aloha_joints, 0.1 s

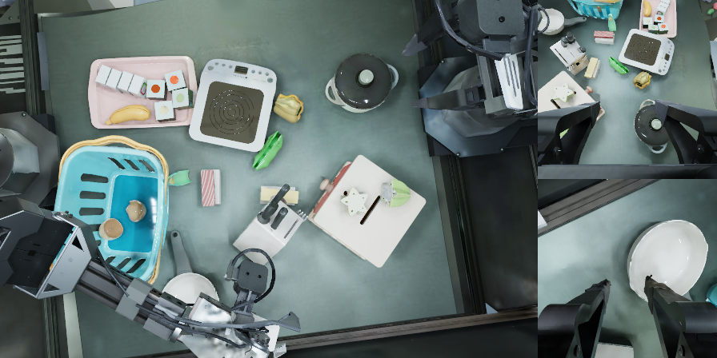R joints -37 50 -46 -8 100 -102, 339 -78 72, -4 -28 -96, -41 -87 27, 33. L joints 0 -54 39 1 63 -2, 4 249 298, 1 -66 -75, -100 -1 0, 62. Camera 143 36 774, -6 1 -100, 13 99 0
[-0.008, -0.941, 0.673, 0.025, 1.101, -0.036, 0.99, -0.651, 0.874, -0.812, -0.142, 1.743, -1.783, 0.52]

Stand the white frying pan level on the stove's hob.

[-0.015, -0.927, 0.683, 0.030, 1.105, -0.051, 1.00, -0.649, 0.867, -0.809, -0.142, 1.742, -1.784, 0.51]
